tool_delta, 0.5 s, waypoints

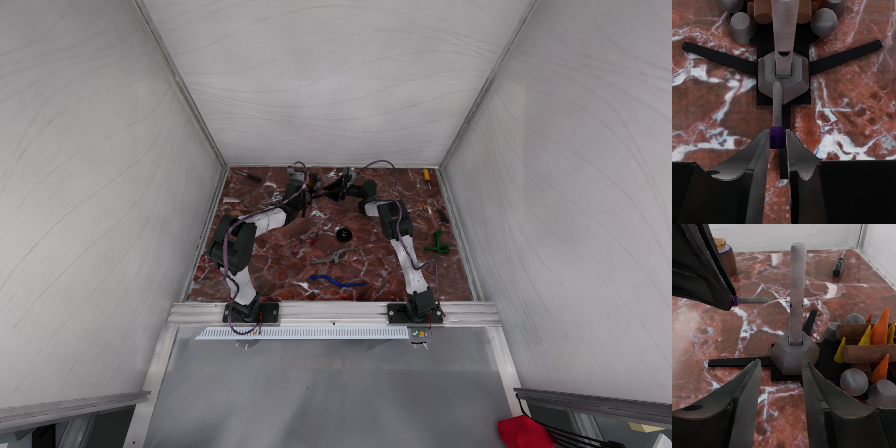R -35 866 691, -98 -17 8, 8 0 100, 29. L -143 861 642, 5 52 85, 100 -1 -5, 10. Camera 964, 1 86 51, 100 -1 0

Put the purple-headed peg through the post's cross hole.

R500500500499500500501 L505506509499500500490
